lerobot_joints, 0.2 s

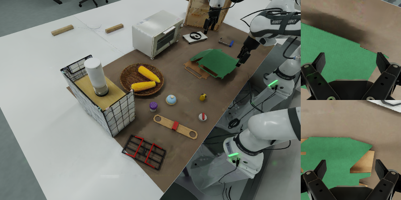R joints 4 27 22 -80 -5 99 30, 596 -99 169, -12 2 -99, -6 -100 -2, 88. L joints -42 -20 -7 -136 -2 116 116, 300 53 161, 2 1 -100, -30 95 1, 88. Camera 241 956 716, 35 -45 -82, -73 -68 6
{"right_j1.pos": 4.5, "right_j2.pos": 26.9, "right_j3.pos": 21.9, "right_j4.pos": -80.4, "right_j5.pos": -4.7, "right_j6.pos": 99.1, "right_j7.pos": 30.2, "right_grip.pos": 100, "left_j1.pos": -42.4, "left_j2.pos": -19.7, "left_j3.pos": -7.3, "left_j4.pos": -135.8, "left_j5.pos": -2.2, "left_j6.pos": 116.3, "left_j7.pos": 116.4, "left_grip.pos": 99}

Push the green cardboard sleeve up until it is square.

{"right_j1.pos": 7.7, "right_j2.pos": 33.1, "right_j3.pos": 21.5, "right_j4.pos": -74.8, "right_j5.pos": -6.9, "right_j6.pos": 99.3, "right_j7.pos": 33.1, "right_grip.pos": 100, "left_j1.pos": -44.5, "left_j2.pos": -18.4, "left_j3.pos": -7.7, "left_j4.pos": -136.1, "left_j5.pos": -3.2, "left_j6.pos": 117.9, "left_j7.pos": 121.7, "left_grip.pos": 99}
